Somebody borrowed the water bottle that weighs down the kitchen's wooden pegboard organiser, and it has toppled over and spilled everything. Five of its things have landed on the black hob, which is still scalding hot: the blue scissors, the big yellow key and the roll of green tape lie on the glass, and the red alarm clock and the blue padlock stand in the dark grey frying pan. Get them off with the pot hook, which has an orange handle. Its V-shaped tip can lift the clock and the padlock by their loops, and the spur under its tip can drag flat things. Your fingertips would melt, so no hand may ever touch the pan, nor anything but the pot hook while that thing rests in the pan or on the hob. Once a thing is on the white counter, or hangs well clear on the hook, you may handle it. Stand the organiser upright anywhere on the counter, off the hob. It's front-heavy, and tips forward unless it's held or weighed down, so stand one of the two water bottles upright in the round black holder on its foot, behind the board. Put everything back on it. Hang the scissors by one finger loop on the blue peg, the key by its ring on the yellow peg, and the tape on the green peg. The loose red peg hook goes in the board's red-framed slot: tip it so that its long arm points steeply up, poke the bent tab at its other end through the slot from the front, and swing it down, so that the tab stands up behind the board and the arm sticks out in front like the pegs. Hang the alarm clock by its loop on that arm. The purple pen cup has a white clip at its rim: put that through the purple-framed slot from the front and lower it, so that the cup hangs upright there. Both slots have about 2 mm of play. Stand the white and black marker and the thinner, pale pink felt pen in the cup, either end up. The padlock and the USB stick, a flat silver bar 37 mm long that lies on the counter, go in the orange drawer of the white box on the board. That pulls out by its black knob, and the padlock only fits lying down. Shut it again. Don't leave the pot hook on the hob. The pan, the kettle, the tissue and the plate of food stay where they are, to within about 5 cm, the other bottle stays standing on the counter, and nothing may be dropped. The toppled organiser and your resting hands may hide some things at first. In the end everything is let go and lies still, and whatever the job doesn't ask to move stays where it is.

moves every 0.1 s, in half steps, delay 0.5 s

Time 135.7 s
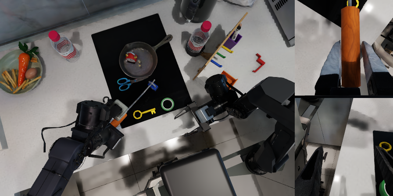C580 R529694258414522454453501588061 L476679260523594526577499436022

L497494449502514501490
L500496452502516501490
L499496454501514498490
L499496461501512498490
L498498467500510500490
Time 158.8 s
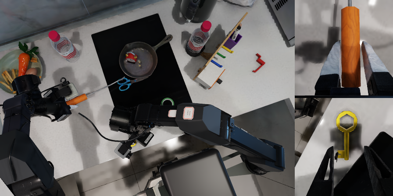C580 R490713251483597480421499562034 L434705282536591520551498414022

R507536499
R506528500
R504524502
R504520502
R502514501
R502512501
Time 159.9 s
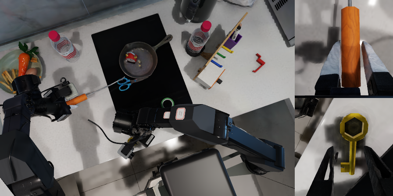C580 R491723249484597480421499561034 L434705282536591520551498414022

R499500502500500500481
R498498504499500502492
R501500503499500502492
R500500504500502500492
hold
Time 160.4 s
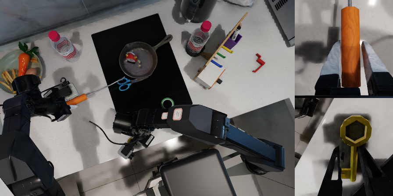C580 R491726249485597480421500561014 L434705282536591520551498414022

hold
hold
hold
hold
hold
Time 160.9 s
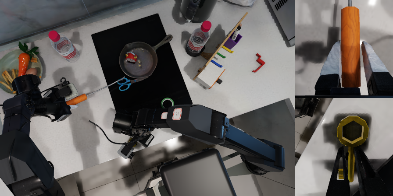C580 R491726249484597480421500561009 L434705282536591520551498414022

R502462501
R506426502499502502492
R526426511500510511492
R544442518499516517492
R561466514497514512492
R565478520498518510492
R568484519498520514492
R574484520498520514492
R550486514498512510492
R548486515498514510492
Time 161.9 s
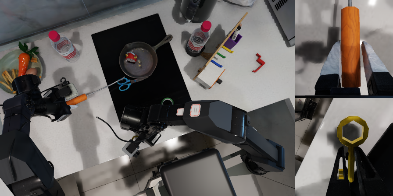C580 R497714252477595481426495567009 L434705282536591520551498414022

R554484520498520514492
R567482521498520514492
R563478526499522519492
R567480527499524519492
R555484523498520514492
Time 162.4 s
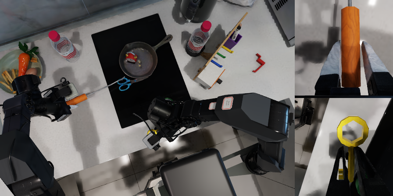C580 R511711257464592484437489577009 L434705282536591520551498414022

R553482524498522516492
R558478528499526519492
R551484523499520513492
R548482524500522515492
R554478531498526521492
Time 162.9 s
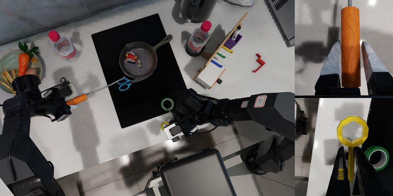C580 R526707263449586490454483587009 L434705282536591520551498414022

R547484524498520514492
R547484528500522515492
R552478532498526521492
R546486525499522513492
R544484531501522513492
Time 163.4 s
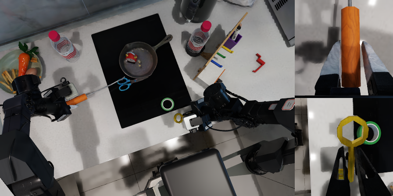C580 R537702269436577499474479594009 L434705282536591520551498414022

R550478536499526519492
R542486530499522513492
R541484532499522513492
R548478537498526521492
R539486531499522513492
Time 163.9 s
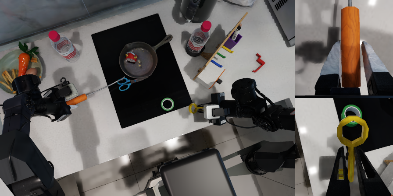C580 R549698276427567511495479598009 L434705282536591520551498414022

R541488532499522513492
R547480539499526519492
R540488534499522513492
R538490535497520512492
R542484545498524516492
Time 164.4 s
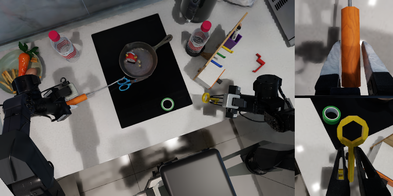C580 R559693284421556525518482597009 L434705282536591520551498414022

R536486543499520513492
R534488544499518513492
R536486549498520514492
R536488549499520513492
R521494528501512509492
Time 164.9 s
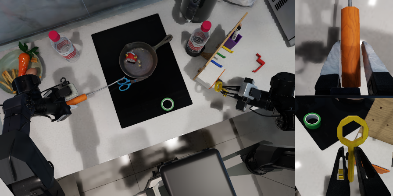C580 R568688292420545539537487592009 L434705282536591520551498414022

R515494521501508507492
R515494521499508508492
R516494524500508506492
R513496521500508506492
R510496517500506504492
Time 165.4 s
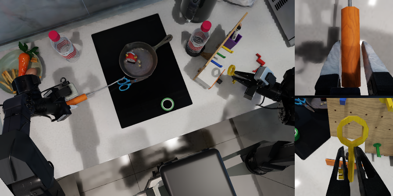C580 R577684304423536552554493584009 L434705282536591520551498414022

R509496515499504502492
R507496514498504504492
R507496514500506504492
R507496514
R505498509499502502492
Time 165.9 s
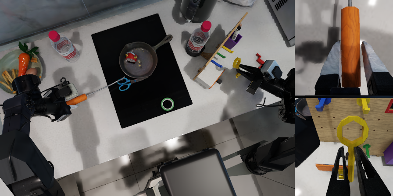C580 R580683309424531558560497580009 L434705282536591520551498414022

R502498505
R501500503
hold
hold
hold
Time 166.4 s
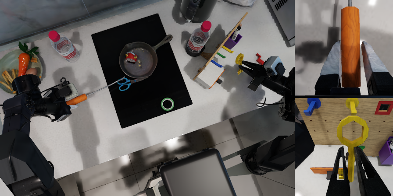C580 R582682312426530560563499578009 L434705282536591520551498414022

hold
R481500516499502497492 L501514498
R464498530498502495492 L502528496
R454498528 L508526480
R457496526 L517518464
R463508522 L524504452
R470518520 L527496444
R482516512 L530494439
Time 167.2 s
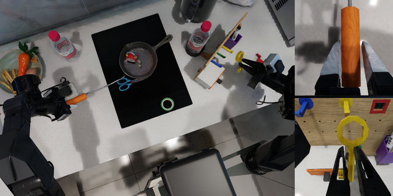C580 R581683314428532562565500576009 L434706282536591521551500414022

R492512503 L530494439500502500490
R498508499 L530494439
R498508499 L529494441
R498508499 L529494441500502500490
R498508499 L531494441
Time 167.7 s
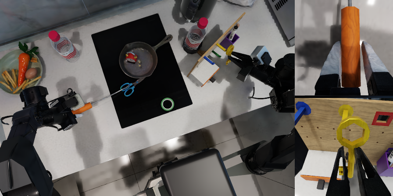C580 R573683320427531561564498577009 L439710273536591520551499414022

R498506499 L531496441
R500506500 L530496439500502500490
R498506499 L528496438
R498506499 L529496441
R500506500 L529500441500502500490
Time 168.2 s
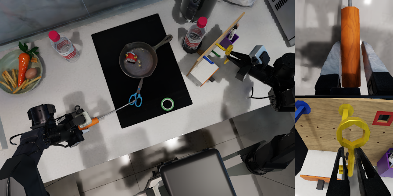C580 R573683320427531561564498577009 L446710259537591520550499413022

R501506498 L529502441
R501504498 L535504452
L542506466502502501490
L554502483
L563500494
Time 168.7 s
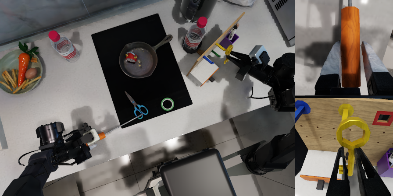C580 R573683321427531561564498577009 L453709245537591519549498413022

L566498501500506500490
L566500501500506500490
L566502501
L566502501
L565502499498506499490
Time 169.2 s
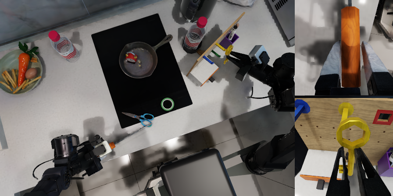C580 R573684321427531561564498577009 L462710237536591519549499413022

L566502501498506499490
L566502503
L565500505
L542502502
L535496504501504498490
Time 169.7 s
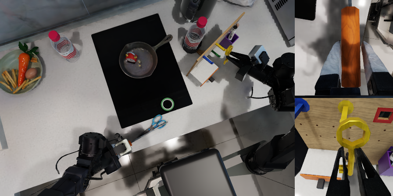C580 R573684320427532561564499577009 L478710238536591519548499412022

L535492504
L532492502
L515486500
L502480501
L499478502
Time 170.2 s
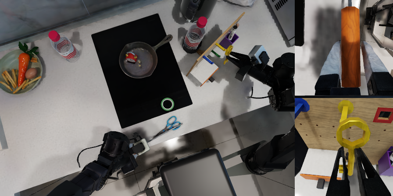C580 R573684320427532561564499577009 L491710238537592517546498411022

L498478504
L499480502
L497482501
L499482502
L499484502
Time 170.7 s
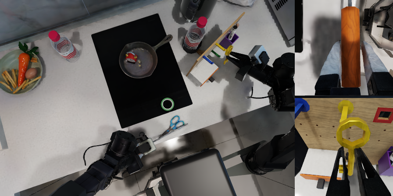C580 R573684320427532561564499577009 L495708239537592516545498411022

L500490500
L500494500
hold
hold
hold
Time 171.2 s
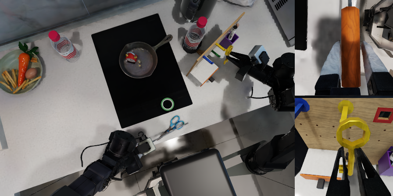C580 R573684320427532561564499577009 L495704239537591517545498411022

R505498493498506499492 L481494525
R510498487498512499492 L463488548
R514496482498514499492 L452488564502494501490
R508494480500510500492 L453490561
R501492483 L459494552
R497494486500504500492 L465494544
R498494488 L473496534
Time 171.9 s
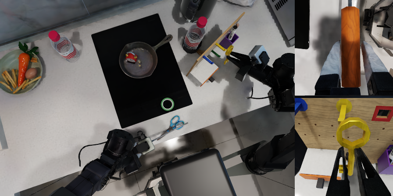C580 R574684320429533563566500575009 L493702241537591516544498410022

R498494490 L479498526
R496496494 L485508520500498500490
R494498498 L488516513
R492498499 L492518510
R494498500 L492516508
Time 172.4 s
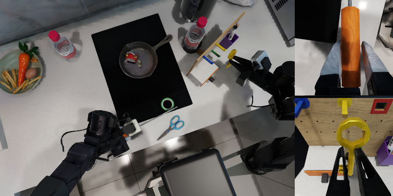C580 R575684316434533567571500570009 L484699254537591519546500411022

R494498500 L493514506
R492500503 L495508502
R491502507 L497504501
R490502509
R493500506
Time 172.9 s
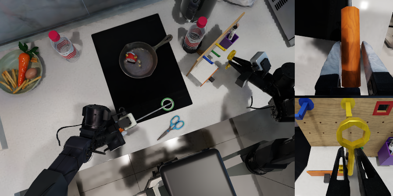C580 R574683316434533567571500570009 L481700258536591519547500412022

R497500503
hold
hold
hold
hold
